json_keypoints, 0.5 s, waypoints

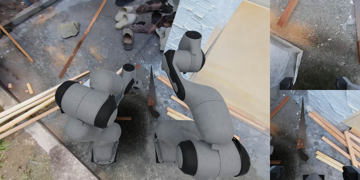R 328 -226 407, 0 -1 -100, 0 -100 1, 78. L 326 66 155, -3 3 -100, -21 -98 -2, 58. Camera -193 34 1156, 47 -2 -88, 1 -100 2
{"right": {"points": [327.8, -224.7, 526.7, 327.7, -176.9, 406.2, 327.5, -274.9, 407.2]}, "left": {"points": [329.1, 62.4, 275.4, 317.8, 27.9, 154.6, 334.4, 103.8, 156.4]}}

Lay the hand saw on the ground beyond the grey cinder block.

{"right": {"points": [327.0, -224.3, 528.2, 327.0, -176.6, 407.7, 326.8, -274.6, 408.8]}, "left": {"points": [249.6, -75.0, 228.8, 258.4, -115.2, 108.6, 240.5, -33.5, 109.1]}}
